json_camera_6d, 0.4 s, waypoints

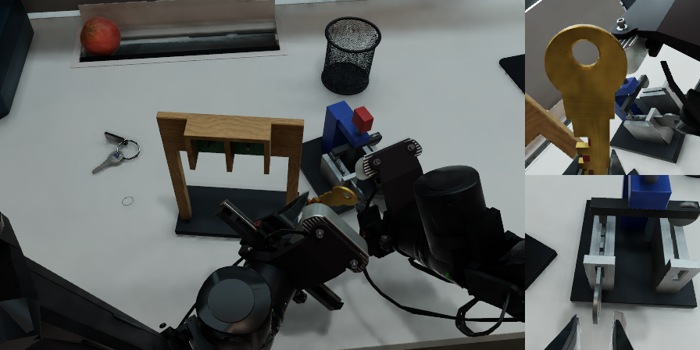R 142 42 661, -34 -23 91, 90 -36 24, 25. L 50 35 569, 41 -70 58, 71 65 27, 16. Camera 611, 0 -60 -80
{"right": {"position": [0.142, 0.042, 0.661], "rotation": [-0.277, -0.903, -0.330, 0.900, -0.364, 0.241], "gripper": 0.025}, "left": {"position": [0.050, 0.035, 0.569], "rotation": [0.567, -0.304, -0.765, 0.711, 0.649, 0.270], "gripper": 0.016}}

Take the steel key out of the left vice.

{"right": {"position": [0.129, 0.028, 0.684], "rotation": [-0.255, -0.899, -0.355, 0.905, -0.351, 0.241], "gripper": 0.026}, "left": {"position": [0.023, 0.038, 0.574], "rotation": [0.376, -0.523, -0.765, 0.885, 0.447, 0.130], "gripper": 0.000}}
